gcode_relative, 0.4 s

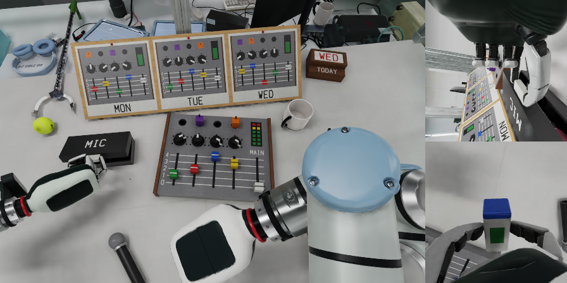R 147 4 210, 0 0 -100, -26 97 0, 31, tips 27 105 205, 30 150 206, 11 102 144, -14 105 142, -31 108 141. L 492 355 91, 90 -2 -43, -2 -100 0, 49, tips -32 89 215, -34 152 215, -14 98 148, 10 103 143, 26 109 141. Camera 157 -4 779, 46 -5 -89, -12 -99 0

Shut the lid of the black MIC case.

T1 G91 G1 X0.0 Y0.0 Z0.0 A0.0 B0.0 C0.0 S0.0
T2 G91 G1 X-5.2 Y-1.4 Z-16.1 A-0.1 B-7.5 C-0.1 S40.2
